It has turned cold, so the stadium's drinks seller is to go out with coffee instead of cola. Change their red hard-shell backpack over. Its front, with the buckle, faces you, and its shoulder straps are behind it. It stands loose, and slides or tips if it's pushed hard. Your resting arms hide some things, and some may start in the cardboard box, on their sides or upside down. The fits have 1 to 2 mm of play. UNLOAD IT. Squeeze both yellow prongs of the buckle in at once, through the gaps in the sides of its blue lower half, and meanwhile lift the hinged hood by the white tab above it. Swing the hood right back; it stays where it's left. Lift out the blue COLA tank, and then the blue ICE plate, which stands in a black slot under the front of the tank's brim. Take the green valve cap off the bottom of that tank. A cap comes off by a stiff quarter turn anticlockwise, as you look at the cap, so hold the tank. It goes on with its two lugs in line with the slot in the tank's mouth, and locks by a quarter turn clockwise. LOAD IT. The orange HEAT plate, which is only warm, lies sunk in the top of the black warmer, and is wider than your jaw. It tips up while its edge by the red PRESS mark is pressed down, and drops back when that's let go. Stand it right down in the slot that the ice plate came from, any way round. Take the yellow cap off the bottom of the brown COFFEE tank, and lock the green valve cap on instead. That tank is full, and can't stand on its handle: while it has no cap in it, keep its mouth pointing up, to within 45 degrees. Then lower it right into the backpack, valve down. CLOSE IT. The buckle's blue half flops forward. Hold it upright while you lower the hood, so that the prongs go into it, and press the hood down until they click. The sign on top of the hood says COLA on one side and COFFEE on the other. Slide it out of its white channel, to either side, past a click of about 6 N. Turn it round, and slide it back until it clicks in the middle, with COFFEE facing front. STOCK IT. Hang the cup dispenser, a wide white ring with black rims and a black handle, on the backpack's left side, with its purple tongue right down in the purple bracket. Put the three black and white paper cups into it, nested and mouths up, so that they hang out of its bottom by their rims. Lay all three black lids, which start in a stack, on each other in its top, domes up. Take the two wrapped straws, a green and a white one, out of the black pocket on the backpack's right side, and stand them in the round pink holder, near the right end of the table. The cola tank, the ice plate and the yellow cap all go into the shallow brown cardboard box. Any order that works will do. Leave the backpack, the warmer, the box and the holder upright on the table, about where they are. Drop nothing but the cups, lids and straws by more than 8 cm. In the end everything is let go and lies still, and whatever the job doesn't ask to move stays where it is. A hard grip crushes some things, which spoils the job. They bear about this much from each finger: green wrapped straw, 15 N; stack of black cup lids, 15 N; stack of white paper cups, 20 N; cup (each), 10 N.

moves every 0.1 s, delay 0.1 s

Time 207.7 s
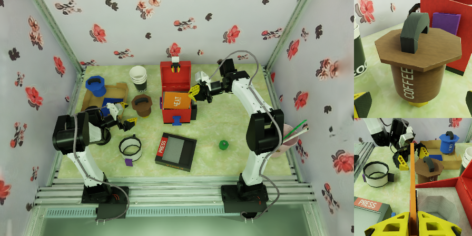C560 R509685383406535497498505600005 L440723387581517557558499418093

R500496500
R499495499
R498492498
R498490498500499503496
R499490498500499503496
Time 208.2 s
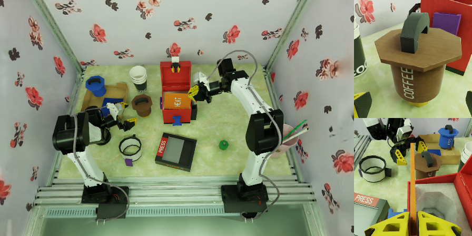C560 R509687384408539498499504600005 L440723387581517557558499418093

R499491498500499503496
R498491498500499503496
R499493497500499503496
R499493497500499503496
R499494497500499503496
R499494497499499503496
R499494497
